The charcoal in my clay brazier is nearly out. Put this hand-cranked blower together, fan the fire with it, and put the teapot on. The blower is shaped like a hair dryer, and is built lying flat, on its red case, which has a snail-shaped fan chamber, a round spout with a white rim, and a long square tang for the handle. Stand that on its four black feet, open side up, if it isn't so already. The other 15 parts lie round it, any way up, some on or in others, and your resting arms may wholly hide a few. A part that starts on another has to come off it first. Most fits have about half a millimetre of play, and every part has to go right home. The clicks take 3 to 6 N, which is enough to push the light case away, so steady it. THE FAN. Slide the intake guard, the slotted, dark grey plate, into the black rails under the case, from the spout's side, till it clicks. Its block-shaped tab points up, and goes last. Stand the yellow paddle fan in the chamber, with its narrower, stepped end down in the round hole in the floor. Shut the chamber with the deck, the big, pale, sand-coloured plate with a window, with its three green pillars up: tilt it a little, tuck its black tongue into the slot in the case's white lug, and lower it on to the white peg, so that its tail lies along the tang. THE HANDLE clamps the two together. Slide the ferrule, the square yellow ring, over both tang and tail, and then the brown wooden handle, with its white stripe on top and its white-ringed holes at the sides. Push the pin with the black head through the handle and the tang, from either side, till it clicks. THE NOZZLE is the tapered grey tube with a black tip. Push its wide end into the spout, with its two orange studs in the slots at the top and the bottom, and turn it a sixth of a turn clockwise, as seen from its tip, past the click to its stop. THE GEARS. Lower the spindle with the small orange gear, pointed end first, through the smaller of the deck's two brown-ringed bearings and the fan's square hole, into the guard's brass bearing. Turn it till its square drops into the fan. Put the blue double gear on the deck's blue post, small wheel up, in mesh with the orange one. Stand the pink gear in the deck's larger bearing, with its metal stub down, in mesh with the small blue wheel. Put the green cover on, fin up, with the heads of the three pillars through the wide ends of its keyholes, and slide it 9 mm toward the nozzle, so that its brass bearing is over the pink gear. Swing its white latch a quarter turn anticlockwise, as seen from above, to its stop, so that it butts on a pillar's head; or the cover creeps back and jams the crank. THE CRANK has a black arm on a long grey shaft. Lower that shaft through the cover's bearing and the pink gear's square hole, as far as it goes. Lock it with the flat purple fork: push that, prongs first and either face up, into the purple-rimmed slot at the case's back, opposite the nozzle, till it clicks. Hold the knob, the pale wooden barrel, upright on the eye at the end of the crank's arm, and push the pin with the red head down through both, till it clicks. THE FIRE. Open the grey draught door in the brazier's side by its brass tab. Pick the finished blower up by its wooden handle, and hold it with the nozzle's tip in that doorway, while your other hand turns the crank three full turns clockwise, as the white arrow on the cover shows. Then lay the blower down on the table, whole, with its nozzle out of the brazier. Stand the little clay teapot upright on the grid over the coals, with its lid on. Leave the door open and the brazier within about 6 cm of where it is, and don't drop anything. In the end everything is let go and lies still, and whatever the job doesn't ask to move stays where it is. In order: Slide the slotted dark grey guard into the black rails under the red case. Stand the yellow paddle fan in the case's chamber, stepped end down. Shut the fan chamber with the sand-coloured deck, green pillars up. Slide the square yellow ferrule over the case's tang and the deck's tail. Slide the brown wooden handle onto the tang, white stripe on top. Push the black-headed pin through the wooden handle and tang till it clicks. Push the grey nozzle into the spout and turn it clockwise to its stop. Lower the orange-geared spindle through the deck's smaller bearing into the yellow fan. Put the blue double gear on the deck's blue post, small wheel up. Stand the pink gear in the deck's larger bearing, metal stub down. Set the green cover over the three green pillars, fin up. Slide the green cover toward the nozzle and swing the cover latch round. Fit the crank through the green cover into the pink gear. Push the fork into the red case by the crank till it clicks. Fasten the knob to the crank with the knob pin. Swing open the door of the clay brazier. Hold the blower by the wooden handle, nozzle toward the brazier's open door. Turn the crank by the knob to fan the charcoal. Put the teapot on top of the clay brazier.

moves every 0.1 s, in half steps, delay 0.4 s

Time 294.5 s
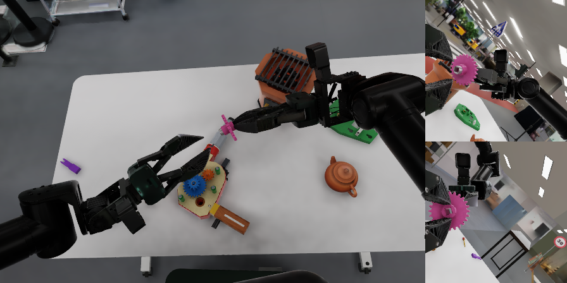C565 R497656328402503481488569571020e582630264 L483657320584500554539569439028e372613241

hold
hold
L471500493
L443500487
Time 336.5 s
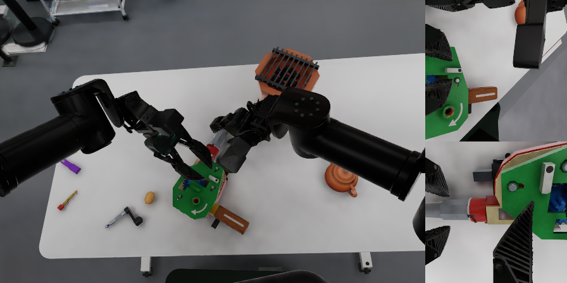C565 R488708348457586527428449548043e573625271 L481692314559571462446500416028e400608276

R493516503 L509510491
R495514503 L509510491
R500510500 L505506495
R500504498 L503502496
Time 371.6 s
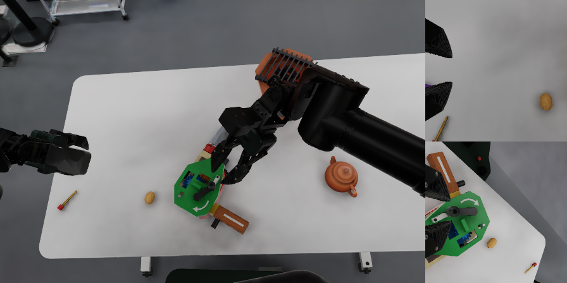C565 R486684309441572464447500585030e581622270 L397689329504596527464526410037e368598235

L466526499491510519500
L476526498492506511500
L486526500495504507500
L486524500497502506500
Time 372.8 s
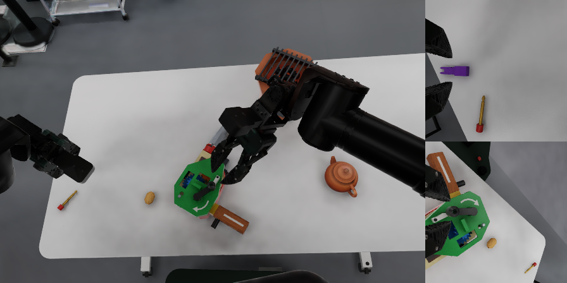C565 R486684309441572464447500585030e581622270 L383701330480597515446502416037e372601246

L500504498
L500504498
L500504498
L500504500
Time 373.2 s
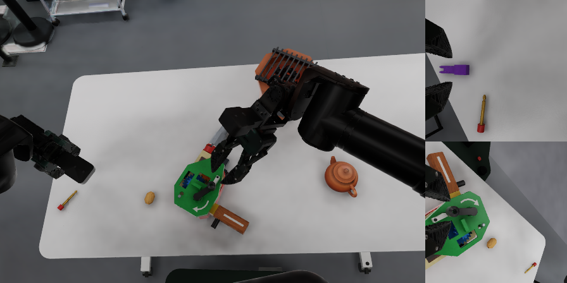C565 R486684309441572464447500585030e581622270 L382703330479597514445500416037e373601247

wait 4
L493522503
L489538506
L488538502498502502500
L492530501
L493526503
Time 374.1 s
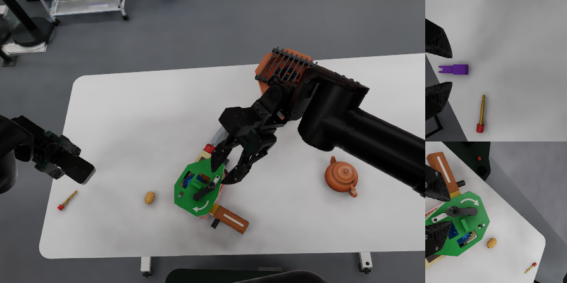C565 R486684309441572464447500585030e581622270 L382704331479597515445501416037e373602248

L496524501
L496520501
L496516499
L498510500
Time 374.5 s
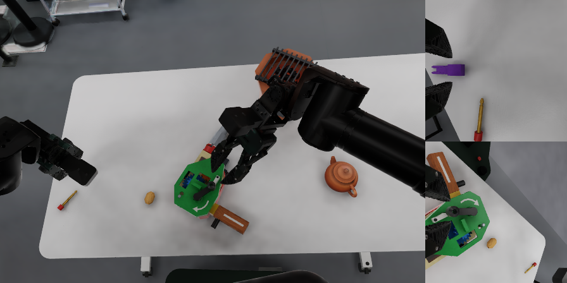C565 R486684309441572464447500585030e581622270 L380711332479597514445500417037e375604250

L498510500
L500512502
L498516500
L500510500
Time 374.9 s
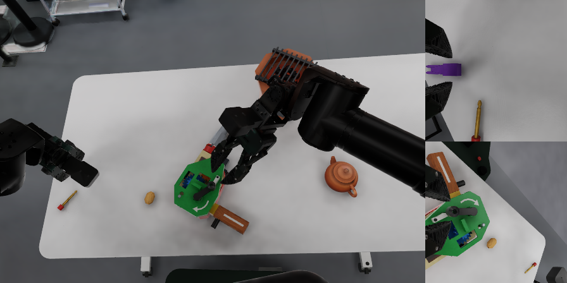C565 R486684309441572464447500585030e581622270 L379714332478597514445500417037e376605252

L500504498
L500500498500500500463
L502500498500500500463
L502500498500500500471
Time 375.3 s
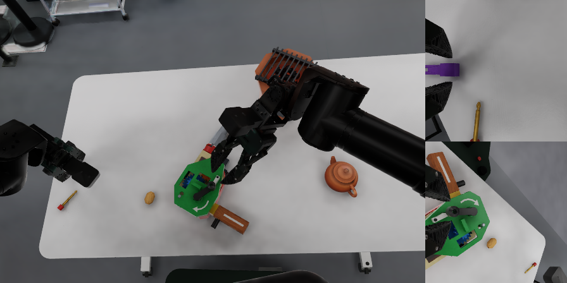C565 R486684309441572464447500585030e581622270 L378716332478597514445500417037e376606252

L502500498500500500481
L500500500500500500481
L500500500500500500481
hold
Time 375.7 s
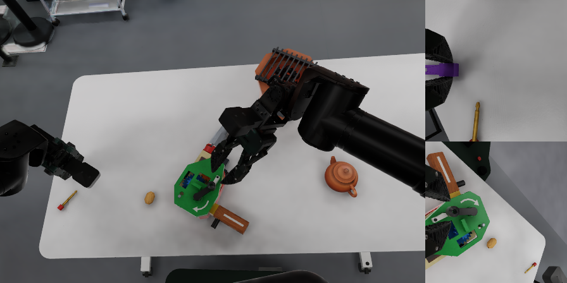C565 R486684309441572464447500585030e581622270 L379716332478597514445500417019e376606252

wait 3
L502470498498504500490
L505440495496510497490
L506442503500510498490
L511440506501514496490
L519434497495522495490
L514420500497524493490
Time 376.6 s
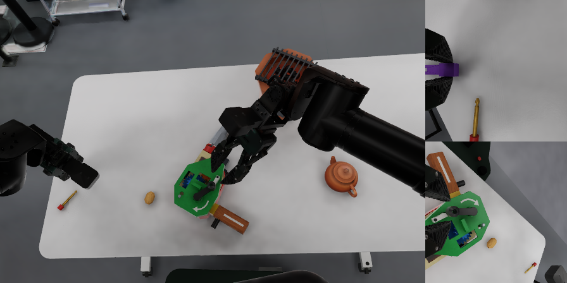C565 R486684309441572464447500585030e581622270 L379712330479597512442498419020e375604251

L518420501497524493490
L519422497497524495490
L522422499499524494490
L514448502501514496490
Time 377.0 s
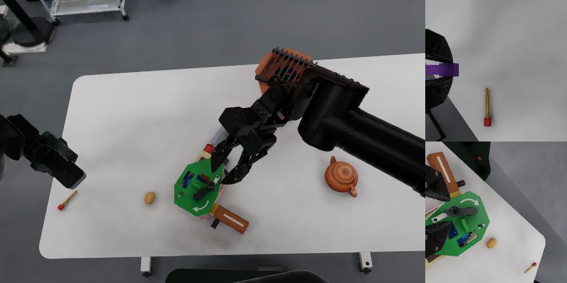C565 R486684309441572464447500585030e581622270 L381702329483598512433497426019e373600248

L521454495501514496490
L535448481497522495490
L542436480499526494490
L528458492501516496490
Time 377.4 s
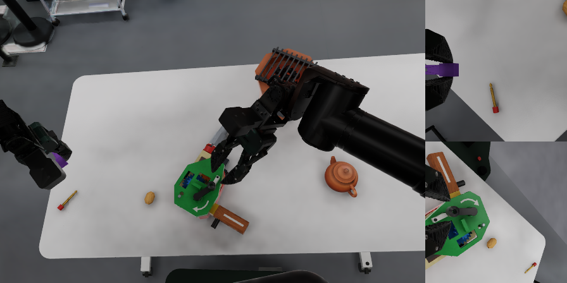C565 R486684309441572464447500585030e581622270 L384687328488599512421498438019e371596245

L533468485500514498490
L547468471499520496490
L560460467499526494490
L535472481500516498490
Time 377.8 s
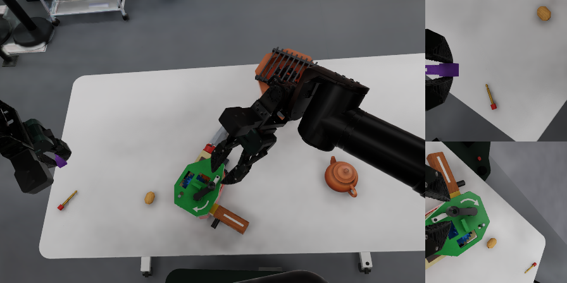C565 R486684309441572464447500585030e581622270 L390678324493599511413499450019e370594242

L540480480500516498490
L552482467501520496490
L565480461501526496490
L540484476500516498490
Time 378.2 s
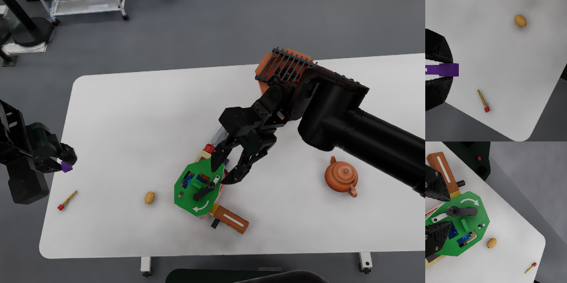C565 R486684309441572464447500585030e581622270 L399673318496599510408500462019e369593240

L542488476500516498490
L552492467501520496490
L565492457501526496490
L542492474502516498490
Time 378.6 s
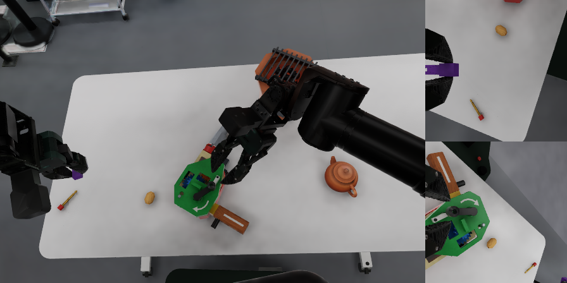C565 R486684309441572464447500585030e581622270 L408671311499600510403502475019e368593238

R505488507502500498500 L542496474502516498490
R510476514504498499500 L552498467502518498490
R511468520508498499500 L565500459503524496490
R508480513 L543500472502516498490
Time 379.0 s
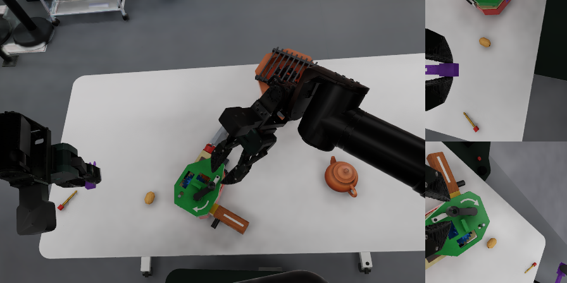C565 R486684309441572464447500585030e582621270 L418670304502600509401503488020e368593237

R505498517512498498500 L541504472502514498490
R504512525519496495500 L552508466502518498490
R502516529523494495500 L564512455503524496490
R500510516514496498500 L541508472502516498490
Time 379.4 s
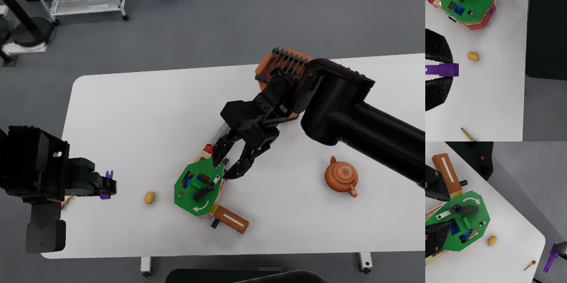C565 R488679312442574466446497584030e582619270 L427670298505599510400505500020e368593237

R500514514512496498515 L539516472502514500490
R501518522519494495515 L550524467504518499490
R502522527523494493512 L562530453502524498490
R498514514515494496505 L537520469502514500490
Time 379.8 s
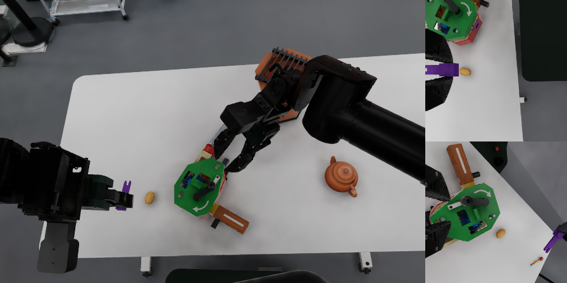C565 R489681316445579474444489582030e583618270 L436672292507599512401506511020e368593238

R496514512512494498500 L532530475502514498490
R499518522519494497500 L536546475504518499490
R498522526523494495500 L544556464502522498490
R498514514513496496500 L528536474500514498490
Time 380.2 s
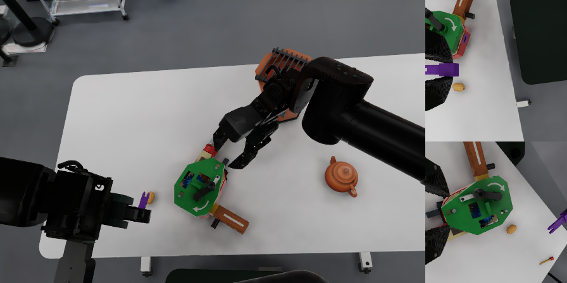C565 R489685321448584483441480578044e583618271 L445676286508599513403505524020e370595241

R498512512513496496500 L519540481502512500490
R499516522519494497500 L520556487506516501490
R498522524523492495500 L526570476504520499490
R500516514515496496500 L515546480502512500490
